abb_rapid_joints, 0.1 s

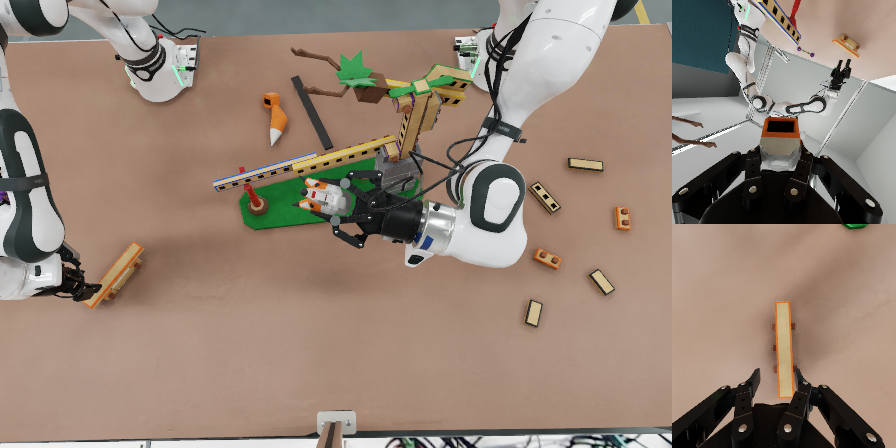R joints -5 38 -3 -89 7 117 -155, 650 -592 90, -17 10 -98, 58 81 -2, 57. L joints -19 37 -6 -83 -97 95 -81, 586 -4 416, -25 -96 13, 89 -28 -37, 53. Camera 867 30 1046, -34 -1 -94, 2 100 -2
T_ROB_R: MoveAbsJ [-5.0,37.6,-2.9,-89.3,7.5,116.8,-155.0], vmax, fine, tool0;
T_ROB_R: g_MoveTo 57.4;
T_ROB_L: MoveAbsJ [-18.9,37.4,-6.4,-82.7,-97.0,95.2,-80.6], vmax, fine, tool0;
T_ROB_L: g_MoveTo 52.7;

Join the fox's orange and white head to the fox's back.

T_ROB_R: MoveAbsJ [-5.3,39.2,-1.6,-89.1,7.0,119.5,-155.8], vmax, fine, tool0;
T_ROB_L: g_MoveTo 12.3;
